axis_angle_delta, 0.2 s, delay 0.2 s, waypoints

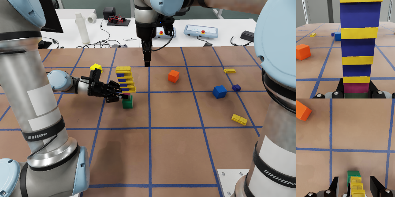R 480 9 253, -1 0 -100, -100 -4 1, 50. L 459 110 80, 1 -96 -26, -100 -1 -1, 32. Camera -138 6 668, 69 0 -72, -1 -100 -1

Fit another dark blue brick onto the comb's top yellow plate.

right position: 2.9 -16.9 -4.4; rotation: 0.00 -0.03 1.00 3.4; gripper: 5.0
left position: 0.0 0.0 0.0; rotation: 0.34 0.36 0.87 0.5; gripper: 0.0
